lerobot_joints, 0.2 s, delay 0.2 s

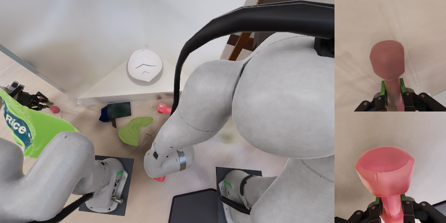R joints 30 37 36 -152 39 178 41, 75 48 25, -37 12 -92, -31 -95 0, 34. L joints 74 62 -16 -79 -5 124 12, 364 844 20, 17 -37 -91, 81 -48 34, 27. Camera 63 7 824, 36 6 -93, 9 -100 -3
{"right_j1.pos": 29.9, "right_j2.pos": 36.9, "right_j3.pos": 36.4, "right_j4.pos": -151.6, "right_j5.pos": 39.0, "right_j6.pos": 178.0, "right_j7.pos": 41.4, "right_grip.pos": 39, "left_j1.pos": 74.2, "left_j2.pos": 62.4, "left_j3.pos": -16.0, "left_j4.pos": -78.5, "left_j5.pos": -4.7, "left_j6.pos": 124.3, "left_j7.pos": 12.3, "left_grip.pos": 30}

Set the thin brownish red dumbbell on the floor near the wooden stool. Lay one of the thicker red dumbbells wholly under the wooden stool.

{"right_j1.pos": 28.2, "right_j2.pos": 32.6, "right_j3.pos": 38.0, "right_j4.pos": -153.4, "right_j5.pos": 39.7, "right_j6.pos": 175.1, "right_j7.pos": 42.3, "right_grip.pos": 0, "left_j1.pos": 74.5, "left_j2.pos": 60.6, "left_j3.pos": -15.8, "left_j4.pos": -78.9, "left_j5.pos": -5.2, "left_j6.pos": 123.1, "left_j7.pos": 11.9, "left_grip.pos": 0}
